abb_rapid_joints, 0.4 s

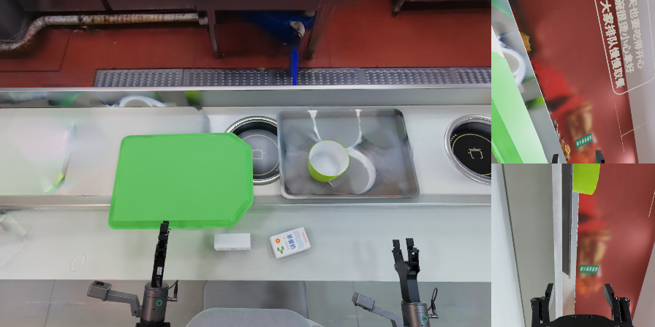R joints -69 15 26 -116 -65 -12 -43, 246 -388 132, 99 -3 11, -11 1 99, 69. L joints 60 29 5 -128 -95 -24 -40, 292 224 197, 94 -14 30, -33 -23 92, 52. Camera 140 9 949, 39 1 -92, -2 -100 -2
T_ROB_R: MoveAbsJ [-69.4,15.3,25.5,-116.0,-64.7,-12.4,-42.6], vmax, fine, tool0;
T_ROB_R: g_MoveTo 69.1;
T_ROB_L: MoveAbsJ [60.2,29.1,4.8,-128.4,-94.5,-24.5,-40.2], vmax, fine, tool0;
T_ROB_L: g_MoveTo 52.0;

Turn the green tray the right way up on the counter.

T_ROB_R: g_MoveTo 70.4;
T_ROB_L: MoveAbsJ [62.2,20.7,13.9,-127.4,-97.7,-23.5,-33.6], vmax, fine, tool0;
T_ROB_L: g_MoveTo 51.3;
